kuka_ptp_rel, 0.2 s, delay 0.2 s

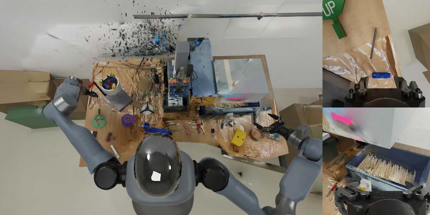R joints -120 39 108 93 37 -24 -76, 294 -572 282, 70 40 -60, 49 -87 -2, 103. L joints 134 51 -35 -56 62 -22 -31, 576 508 23, 25 -9 -97, 29 96 -1, 58. Camera -16 -15 1283, 36 1 -93, -1 -100 -1

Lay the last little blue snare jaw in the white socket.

L: PTP_REL {A1 0.77, A2 0.16, A3 -0.26, A4 0.61, A5 -0.16, A6 0.12, A7 -0.08}
L: GRIP(59.7)
